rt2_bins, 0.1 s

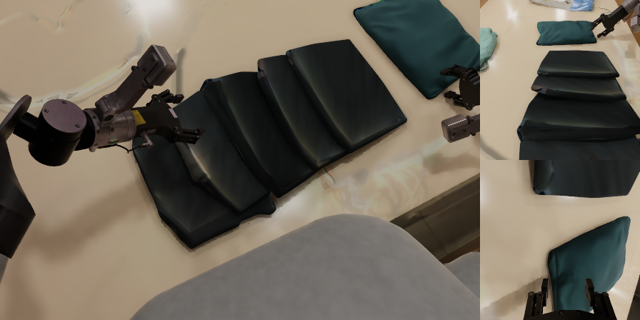R 301 -612 39, 71 5 -71, 71 5 71, 50. L 441 -51 173, 7 -74 -67, -100 -9 0, 71. Camera 107 14 908, 28 -14 -95, -46 -89 0

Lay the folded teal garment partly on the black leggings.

0 130 128 127 128 128 128 75 128 128 128 128 128 128 0
